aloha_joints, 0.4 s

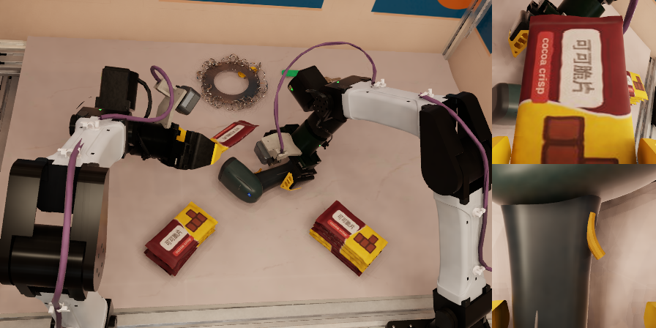R joints 27 124 91 -48 -26 -88, 363 -46 32, -8 45 -89, 90 41 12, 70. L joints -7 86 54 -23 62 11, 305 119 179, 15 -91 -39, -70 -38 61, 65. Camera -239 205 887, 58 -18 -80, -10 -98 14
[-0.130, 1.502, 0.936, -0.407, 1.075, 0.199, 0.70, 0.465, 2.170, 1.589, -0.839, -0.448, -1.537, 0.75]

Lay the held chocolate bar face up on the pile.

[-0.232, 1.586, 1.065, -0.522, 0.935, 0.530, 0.25, 0.408, 2.050, 1.654, -1.041, -0.544, -1.495, 1.00]
